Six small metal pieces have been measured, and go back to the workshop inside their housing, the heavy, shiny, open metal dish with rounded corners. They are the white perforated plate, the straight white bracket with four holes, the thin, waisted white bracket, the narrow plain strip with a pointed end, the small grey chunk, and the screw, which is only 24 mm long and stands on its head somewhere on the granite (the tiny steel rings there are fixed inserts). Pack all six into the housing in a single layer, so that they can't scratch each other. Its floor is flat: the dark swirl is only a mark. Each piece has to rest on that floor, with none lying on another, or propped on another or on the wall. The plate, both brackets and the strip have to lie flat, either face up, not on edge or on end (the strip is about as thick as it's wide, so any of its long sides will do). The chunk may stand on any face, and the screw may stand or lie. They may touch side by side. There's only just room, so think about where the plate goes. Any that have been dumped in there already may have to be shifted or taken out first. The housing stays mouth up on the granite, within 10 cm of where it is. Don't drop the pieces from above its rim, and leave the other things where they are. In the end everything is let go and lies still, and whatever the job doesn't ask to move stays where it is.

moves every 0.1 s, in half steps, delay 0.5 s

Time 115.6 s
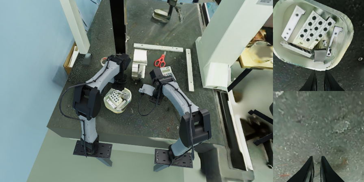C559 R534706356494598517534487593013 L482706372500600500519500598014

hold
hold
hold
hold
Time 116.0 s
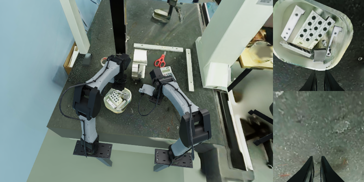C559 R534706356494598517534487593013 L482706372500600500519500598014

hold
hold
hold
hold
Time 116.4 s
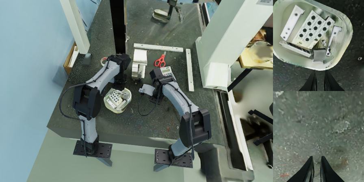C559 R534706356494598517534487593013 L482706372500600501519499598014

done
